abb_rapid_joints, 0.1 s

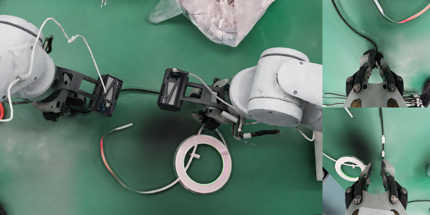R joints -27 -59 3 -102 -33 -1 68, 330 -8 41, 7 29 -96, 97 -26 0, 24. L joints 1 -38 33 -93 61 -41 -8, 336 238 13, -9 -31 -95, -96 29 0, 3. Camera 155 189 866, 21 -15 -97, -2 -99 15
T_ROB_R: MoveAbsJ [-26.6,-59.3,3.2,-102.3,-33.4,-0.8,67.7], vmax, fine, tool0;
T_ROB_R: g_MoveTo 24.1;
T_ROB_L: MoveAbsJ [0.8,-37.6,33.3,-92.8,61.2,-41.1,-8.1], vmax, fine, tool0;
T_ROB_L: g_MoveTo 2.5;

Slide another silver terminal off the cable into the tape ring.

T_ROB_R: MoveAbsJ [-26.1,-59.9,3.6,-100.4,-32.8,-2.1,67.4], vmax, fine, tool0;
T_ROB_R: g_MoveTo 23.8;
T_ROB_L: g_MoveTo 0.0;
